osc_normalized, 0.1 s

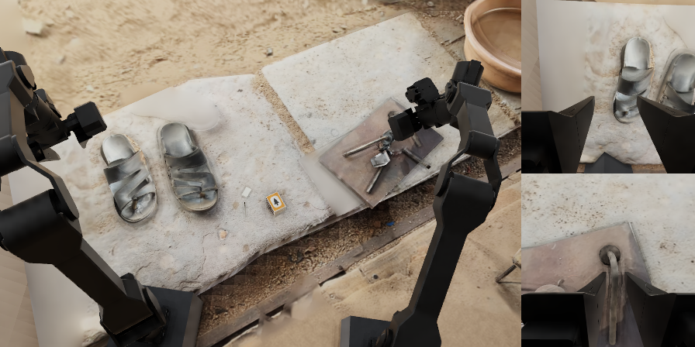R 580 -292 40, 39 30 -87, 58 -82 -3, 22. L 301 449 191, 9 5 -99, 61 -79 1, 50. Camera -27 6 905, 42 6 -91, 14 -99 0

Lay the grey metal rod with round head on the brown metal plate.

[-0.047, 0.008, 0.087, 0.000, 0.000, 0.000, -0.17, 0.000, 0.000, 0.000, 0.000, 0.000, 0.000, -0.16]
